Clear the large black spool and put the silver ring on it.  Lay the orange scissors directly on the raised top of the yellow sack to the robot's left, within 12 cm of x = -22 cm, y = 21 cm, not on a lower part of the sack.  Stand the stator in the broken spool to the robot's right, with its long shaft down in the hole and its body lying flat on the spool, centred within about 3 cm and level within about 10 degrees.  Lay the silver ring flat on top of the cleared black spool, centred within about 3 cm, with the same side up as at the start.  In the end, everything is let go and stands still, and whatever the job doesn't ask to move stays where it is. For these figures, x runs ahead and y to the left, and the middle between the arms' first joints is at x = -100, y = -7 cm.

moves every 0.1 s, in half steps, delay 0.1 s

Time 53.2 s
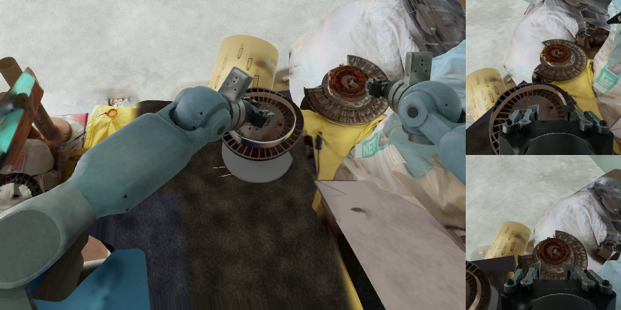C561 R578705411501570572600501498035e618638277 L514712396544574551575501434039e419639293

hold
hold
hold
hold
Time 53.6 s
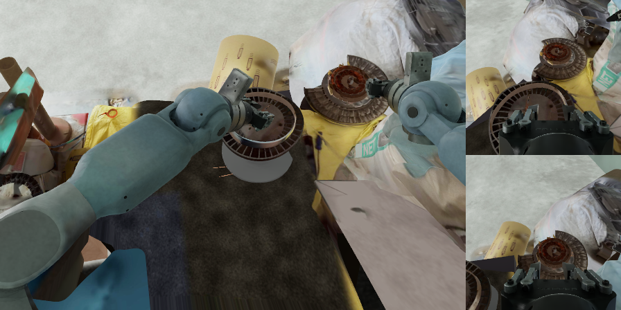C561 R578705411501570572600501498035e618638277 L513713396544574551575501434039e419639293

hold
hold
hold
hold
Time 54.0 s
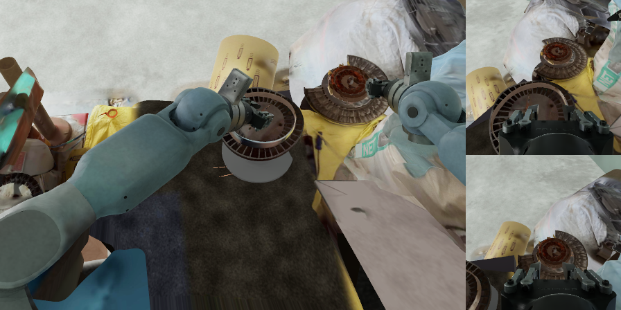C561 R578705411501570572600501498035e618638277 L513713396544574551575501434039e419639293

hold
hold
hold
hold
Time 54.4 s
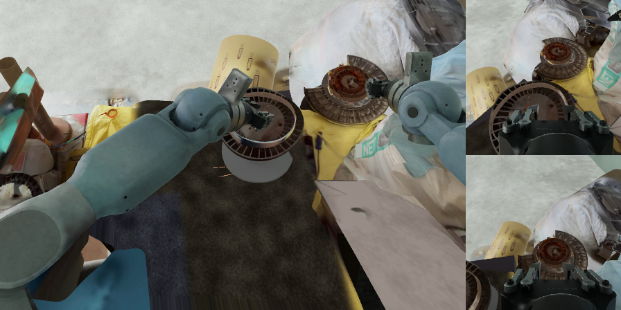C561 R578705411501570572600501498035e618638277 L513713396544574551575501434039e419639293

done
